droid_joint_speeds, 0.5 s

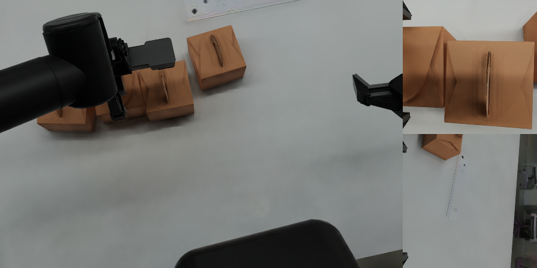R joints 23 -11 -26 -151 0 69 42, 359 -319 208, 77 25 -58, 28 -96 -3, 107. L joints -93 32 -118 -98 45 56 -33, 441 153 79, 1 0 -100, -100 -2 -1, 102. Camera 148 39 1050, 17 -4 -98, -20 -98 0

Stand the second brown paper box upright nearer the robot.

[0.00, 0.00, 0.00, 0.00, 0.00, 0.00, 0.00, 0.00, 0.06, -0.02, -0.01, 0.06, -0.02, -0.04, 0.02, 0.05]
